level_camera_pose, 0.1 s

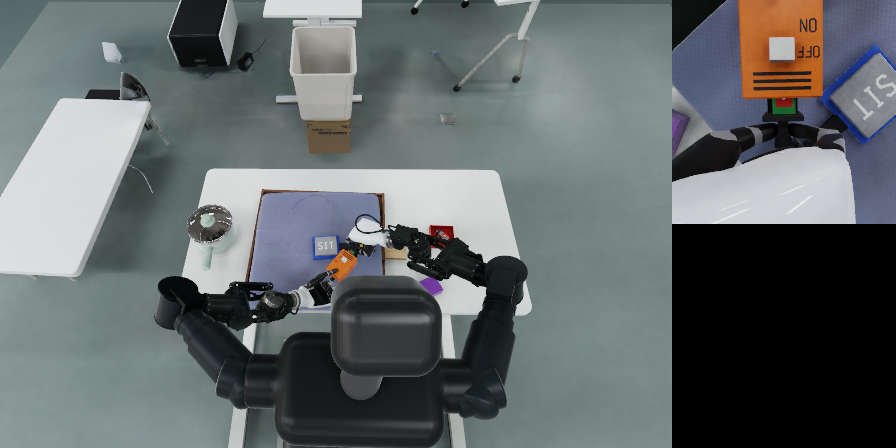R 47 1083 535, -16 97 -19, -77 0 64, 7, tips 9 160 160, 7 185 170, -6 152 121, -27 157 118, -48 161 114. L -13 1080 461, 65 -21 73, 14 98 15, 41, tips 37 122 189, 41 177 195, 43 128 145, 61 132 143, 79 133 137. Camera 1241, -1 86 50, 100 1 0
R512771384484597481423500564007t500500500i500500500m500500500r500500500l500500500 L497770365565479573514598515041t500500500i500500500m500500500r500500500l500500500

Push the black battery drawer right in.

R509770380483596480423500563000 L497770365565479573514598515000i500499500
